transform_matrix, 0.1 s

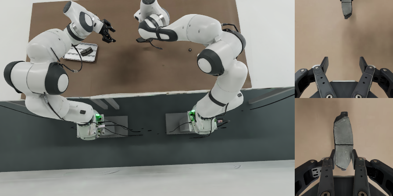R 506 -38 92, -1 3 -100, 100 1 -1, 34. L 509 181 137, 4 -53 -85, -100 -3 -4, 71. Camera -177 -17 1162, 24 0 -97, -5 -100 -1
right matrix: -0.012 1.000 -0.007 0.506 0.999 0.012 0.034 -0.038 0.034 -0.006 -0.999 0.092; gripper: 0.034
left matrix: 0.003 -0.999 0.043 0.509 -0.849 -0.025 -0.528 0.181 0.529 -0.035 -0.848 0.137; gripper: 0.071

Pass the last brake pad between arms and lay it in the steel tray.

right matrix: 0.082 0.997 -0.004 0.521 0.997 -0.082 0.002 0.000 0.002 -0.004 -1.000 0.094; gripper: 0.000
left matrix: -0.052 -0.998 -0.031 0.520 -0.866 0.061 -0.497 0.142 0.498 0.001 -0.867 0.131
